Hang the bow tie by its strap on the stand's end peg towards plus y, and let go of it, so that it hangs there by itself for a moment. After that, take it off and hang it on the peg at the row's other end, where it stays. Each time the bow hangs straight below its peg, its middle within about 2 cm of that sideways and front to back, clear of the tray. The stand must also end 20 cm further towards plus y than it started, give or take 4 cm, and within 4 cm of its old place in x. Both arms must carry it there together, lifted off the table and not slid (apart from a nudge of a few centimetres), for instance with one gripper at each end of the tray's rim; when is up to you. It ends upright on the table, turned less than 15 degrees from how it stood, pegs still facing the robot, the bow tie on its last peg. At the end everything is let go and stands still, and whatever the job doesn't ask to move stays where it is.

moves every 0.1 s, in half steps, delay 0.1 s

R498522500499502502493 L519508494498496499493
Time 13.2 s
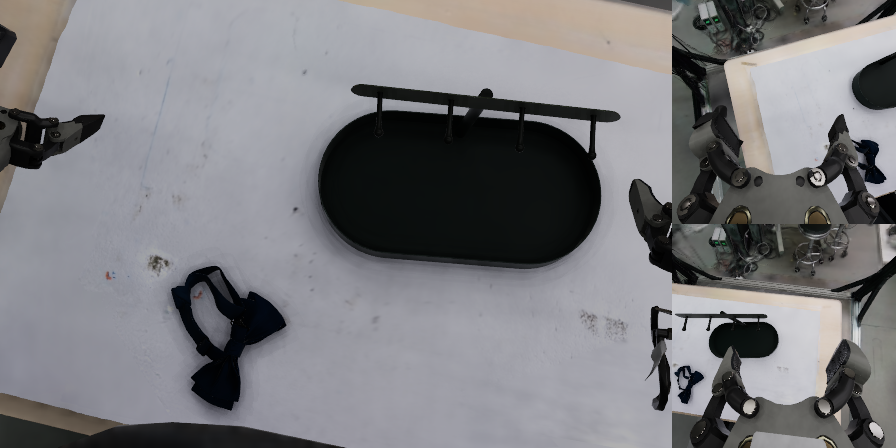C578 R581711301509558581599500489121e560704179 L440738334541560569587499450121e422699210

R494542501497504505493 L538518487498492499493
R490564500496504507481 L557526479495490497484
R488570503496504507484 L564528475495486495487
R490572500494504508491 L566528475495488495492
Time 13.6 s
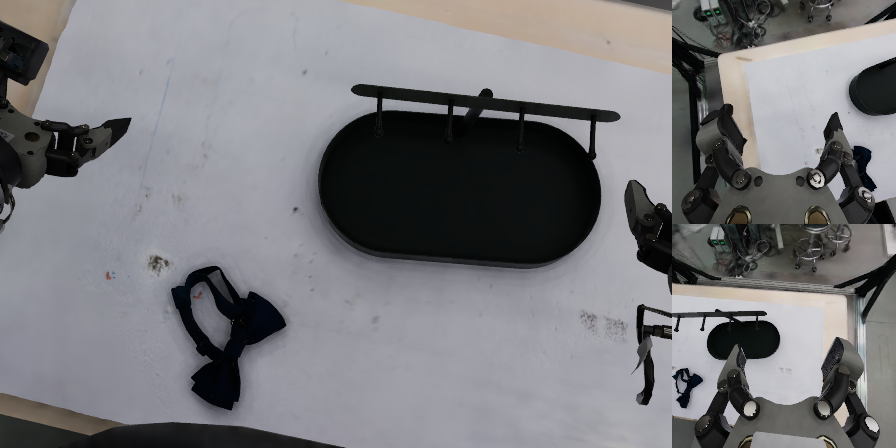C578 R580721302509560580599503486101e558704178 L449743331535561571591496458104e428699207

R488568501494504508485 L566528475495488495486
R490568502496504507486 L564528477495486495487
R490566502496504507492 L566528476495488495493
R490564500493504506486 L566530475495488495487
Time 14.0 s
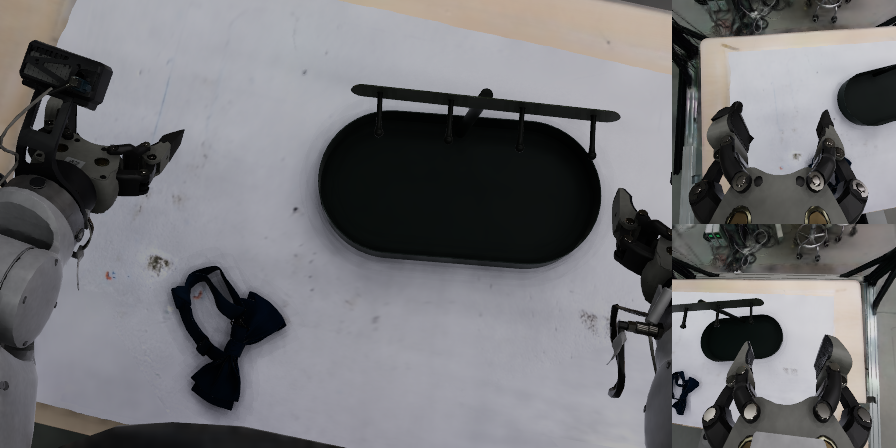C578 R578734302509563577598508483087e555704177 L462748327530563572594492468091e437699202

R488562501495504505487 L566532475493488496487
R489558505497504507492 L566532475493488496492e514496489
R494534501497502505487e493500506 L540516485497494497486e483502496
R494532501497502505488 L543520480498496499487
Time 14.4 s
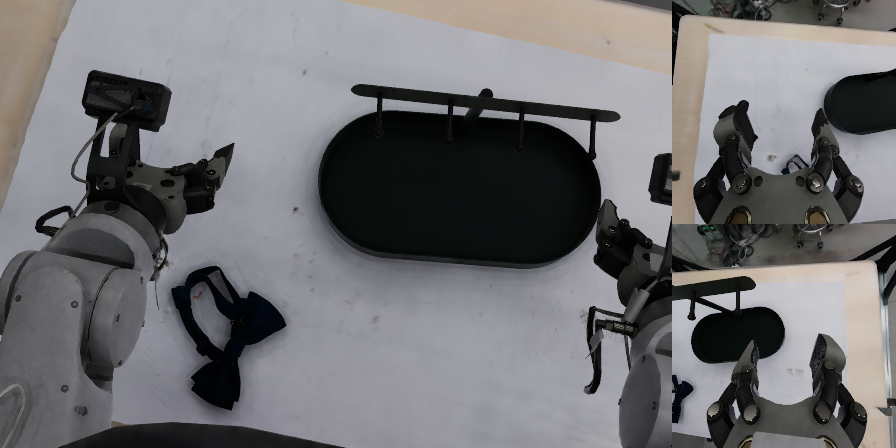C578 R577745302508565575597511480070e553704178 L473753322526564572596488476074e443698200

R497520505499502502493e495500505 L524514488498494500493e494500499
R495534503497504503500 L545520481495494497500
R497522505e497500505 L524514490e491502504
R492532502499502504500 L544518486497496497500
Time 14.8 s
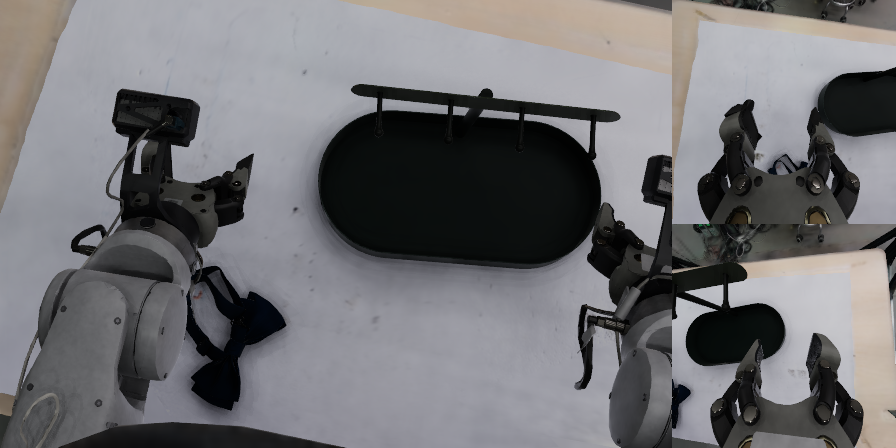C578 R576751303508567574597512478063e552704179 L479757320522566572597487482067e442698200

R497518503500500502489e497500505 L523510495498496500487e492502508
R494530501497502503489 L544516486495494497487
R497520503499502502493e497500507 L527510494500496498492e498502509
R498510500e499500502 L519506494e482504510
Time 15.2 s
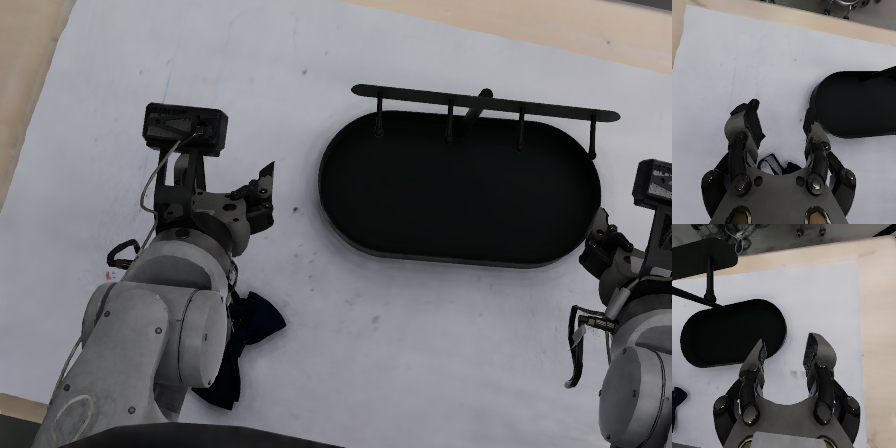C578 R575756303508568573596514477053e552705180 L486760318520567572598485486054e442698201

R497518505500502502500 L523512493498494500500
R499518504e499500506 L527512492e500502510
R496526501499502502500 L542514486497496497500
R497518503 L523510495
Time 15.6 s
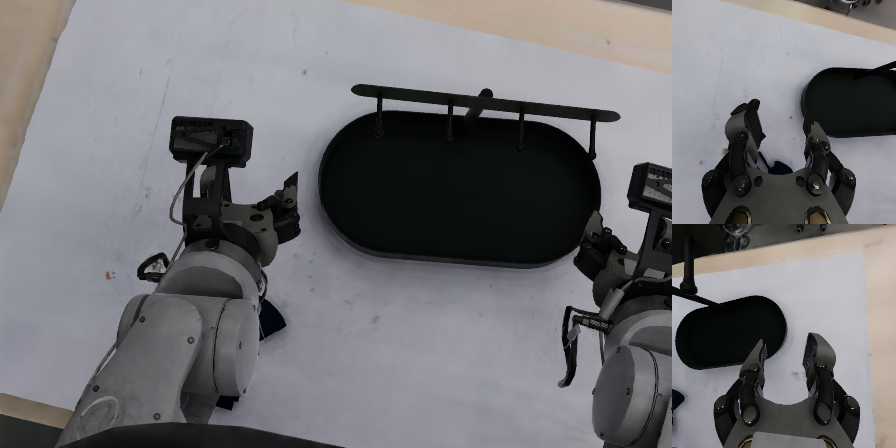C578 R575759303508568573596515476052e551705181 L489762316517568572598485491054e442699203

R496522501499500502490 L534512488498496499487
R497510505499500502490e497500507 L518506496500496498487e495504513
R497512503499502502494 L525508492498496499493e491504516
R497514505 L519510496498496500500
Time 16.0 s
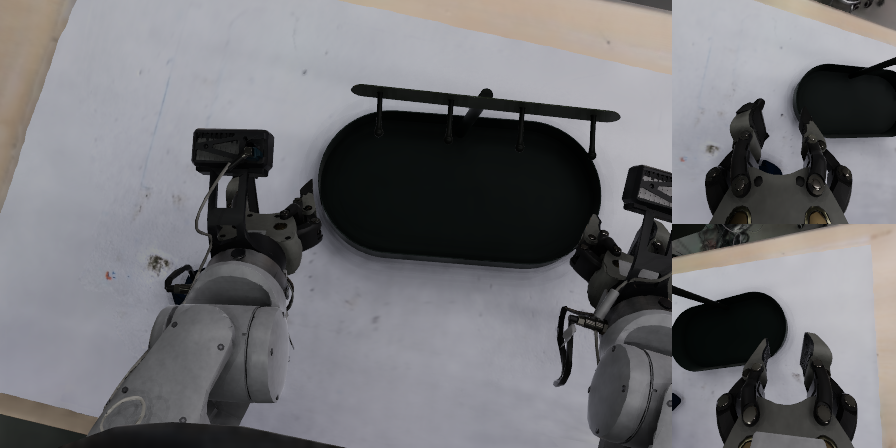C578 R574763303507569572596516475043e551705182 L493764315515569571599484495042e443699204

R497518503 L529510491500498498500
R499508502e499500504 L514506497e496502511
R499506502499500502500 L513504495498498499500
R499506502 L512504499
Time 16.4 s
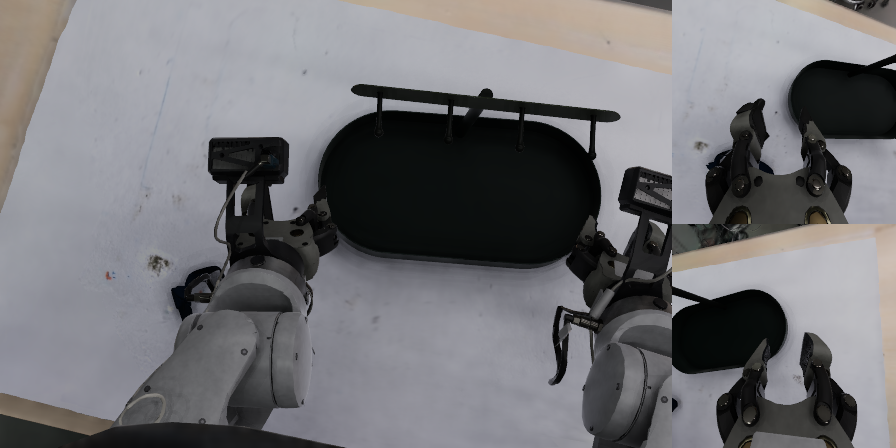C578 R574765303507569572595516475043e551705183 L497765313514569571599483497042e444699206

R499508502 L516506496500498498500
R499508502 L513506495
R497508503500502502500 L515506494498496500500e497502515
R497508503 L514506497e494504518
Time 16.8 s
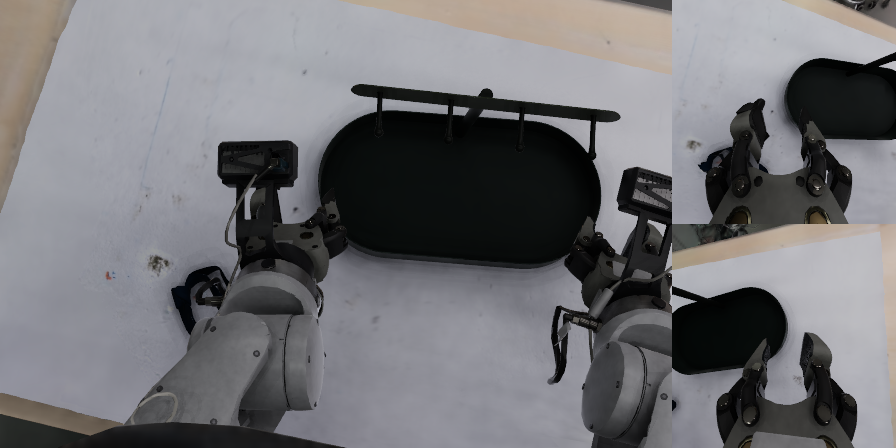C578 R574767303507570572595517474043e551705183 L499767312512570570598482500042e445699207

R499504502 L511500502
hold
hold
hold
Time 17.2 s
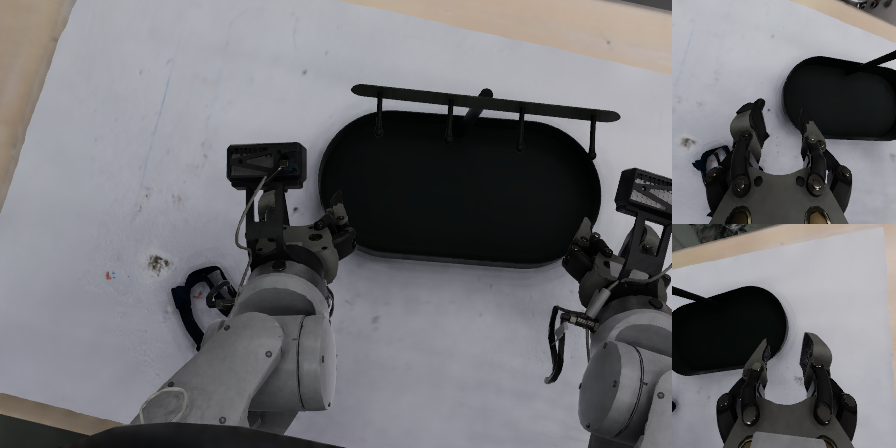C578 R574768304507569572595517474043e551705185 L501767312513570571599483499042e445699209

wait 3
R503516514 L503516514
R504528526 L505530523
R502530526 L506530525
R500516516 L504516516
R501514512 L503512514
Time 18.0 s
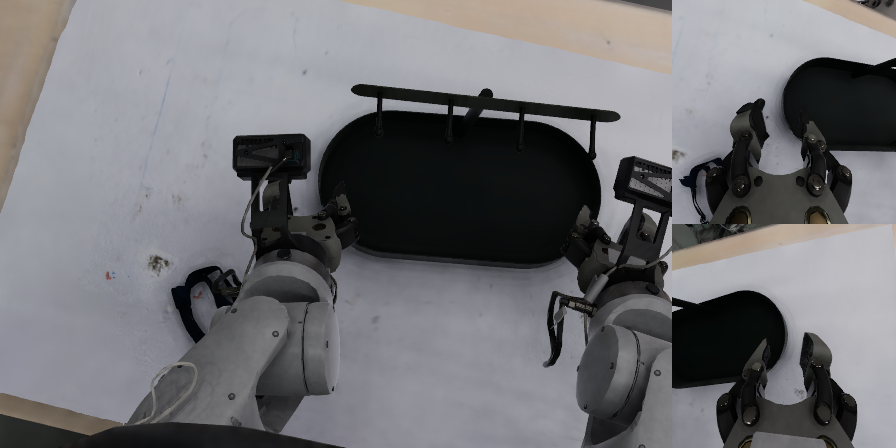C578 R575773308507569572595518473043e552705189 L501772316512570571599483499042e446699214

R501514514 L505514513e496502526
R501514512 L505514511e494502526
R498512511 L503510512
R498510511 L502510510501500498500
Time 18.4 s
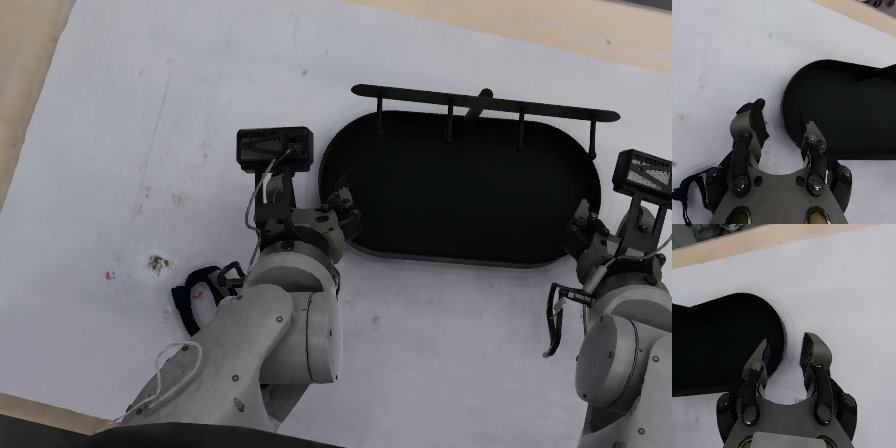C578 R575776310507569572595518473043e553705193 L502775319512570571599483499042e447699218

R498510511 L502510510
R500510510 L502512510
R500510508 L504508509
R499504504500500500460 L503504503500500500460e495500513
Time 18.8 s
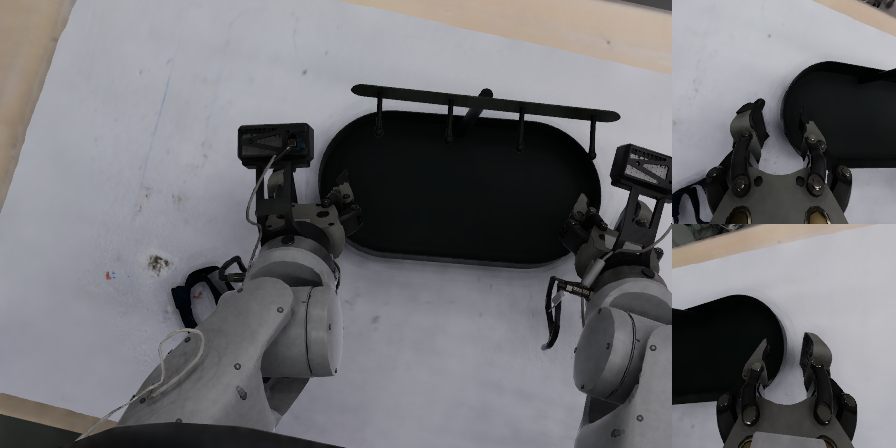C578 R575778312507569572595518473043e553704195 L503777321513569571598482499042e447699220

R499500502500500500460 L502502500500500500460e492500510
R498500500500500500472 L500500502500502502472
R500500500500500500492 L500498502500500500492
L500500500500500500495
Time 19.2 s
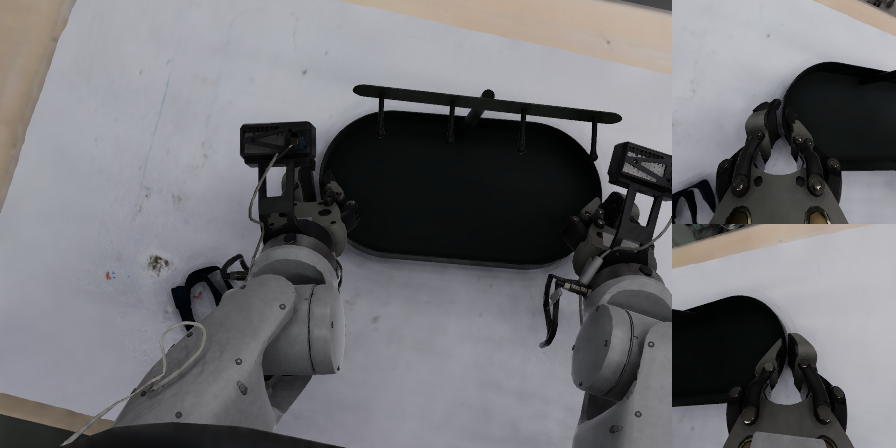C578 R575778312507569572595518474005e553704195 L503777321513569571598482499005e447699221

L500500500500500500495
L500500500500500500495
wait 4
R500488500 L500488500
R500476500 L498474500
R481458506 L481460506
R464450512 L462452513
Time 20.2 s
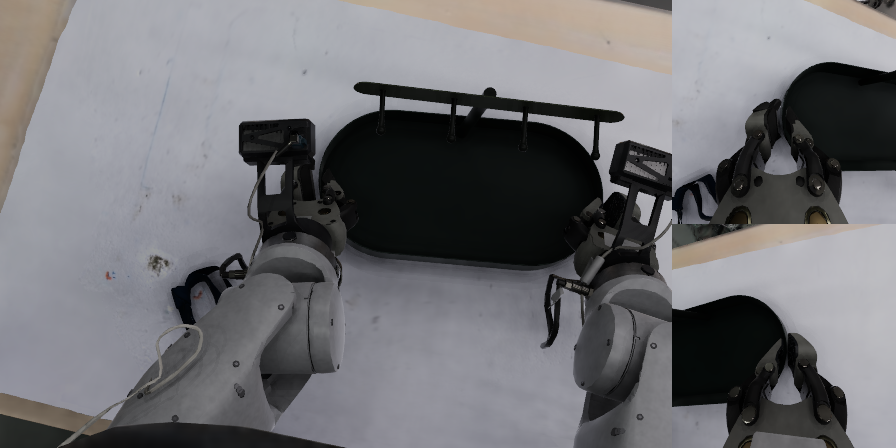C578 R574774312507570571595518473005e552704195 L502773320514570570598482499006e444700220

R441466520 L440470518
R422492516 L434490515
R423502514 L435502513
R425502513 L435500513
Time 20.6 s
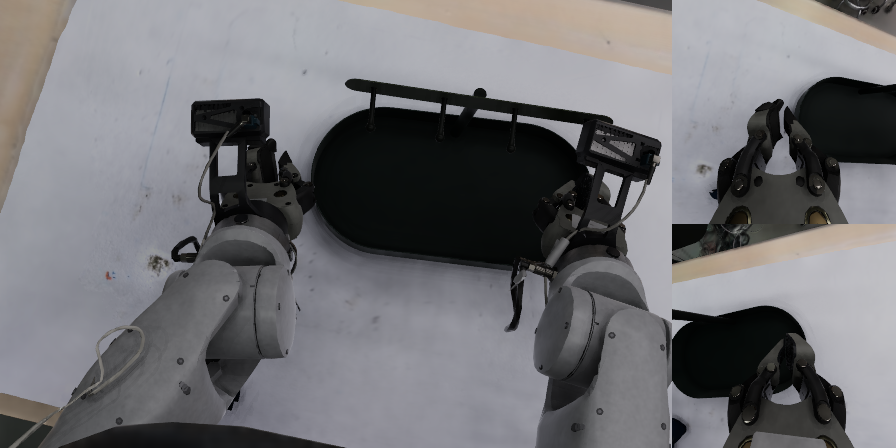C578 R563770316508569572595517473000e547704195 L489769324513569571598482499000e436700218

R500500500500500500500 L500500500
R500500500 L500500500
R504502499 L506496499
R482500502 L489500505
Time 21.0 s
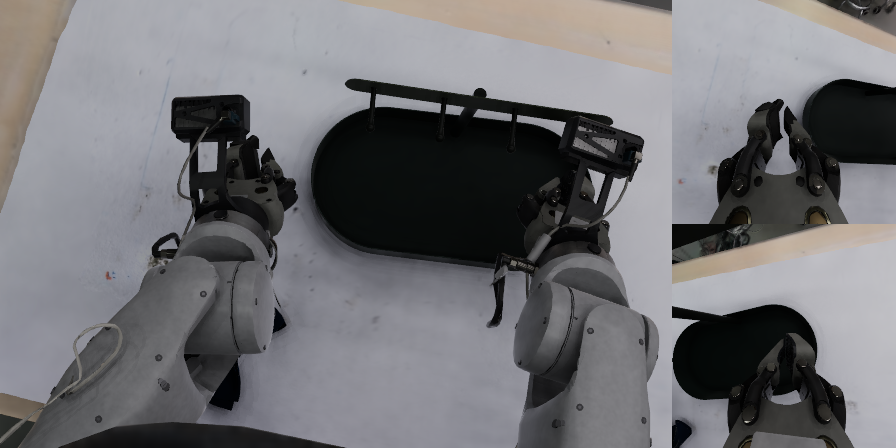C578 R561770316508569572594517472000e546704195 L486769325513569571598482499000e434700218

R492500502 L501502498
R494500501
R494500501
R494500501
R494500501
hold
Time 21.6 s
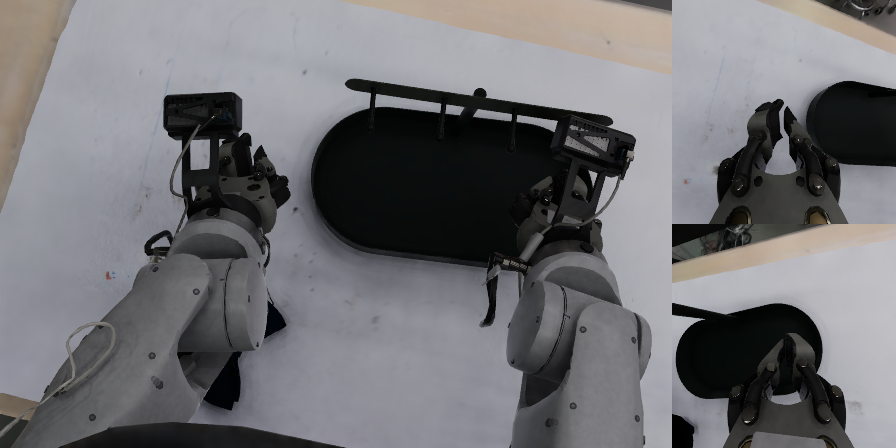C578 R560770316508569572595517472000e545704195 L486769325513569571598482500000e433700218

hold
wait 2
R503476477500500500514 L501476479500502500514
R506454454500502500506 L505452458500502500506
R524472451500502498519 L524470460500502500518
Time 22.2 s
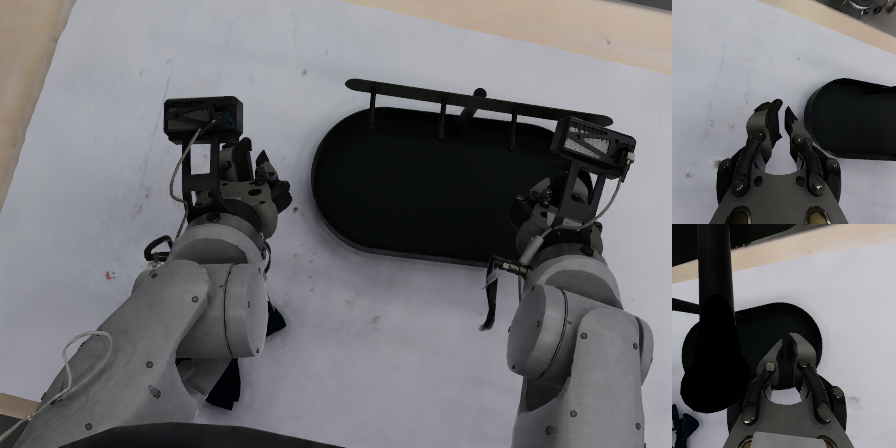C578 R560765313508569572594518472007e545704192 L487764321513569571598482499007e433700216

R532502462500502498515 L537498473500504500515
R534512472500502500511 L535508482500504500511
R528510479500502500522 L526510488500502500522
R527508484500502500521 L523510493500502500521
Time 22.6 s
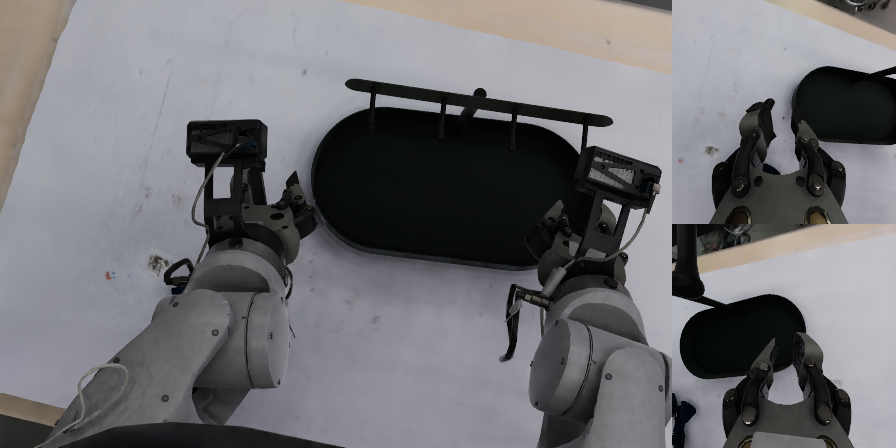C578 R565765307509569572594517472029e546705186 L494765316515570570598481497029e433700213

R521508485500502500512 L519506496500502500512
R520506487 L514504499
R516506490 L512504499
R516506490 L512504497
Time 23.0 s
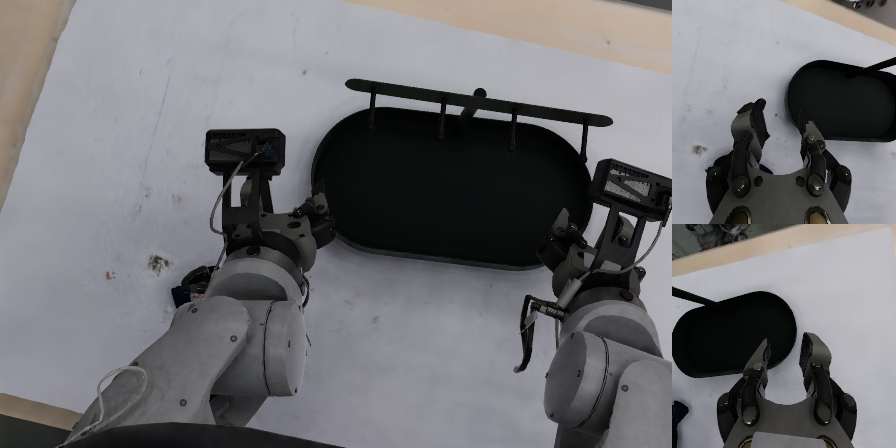C578 R568766305509569572594518471041e547705184 L497766315516570570598481496040e436700213

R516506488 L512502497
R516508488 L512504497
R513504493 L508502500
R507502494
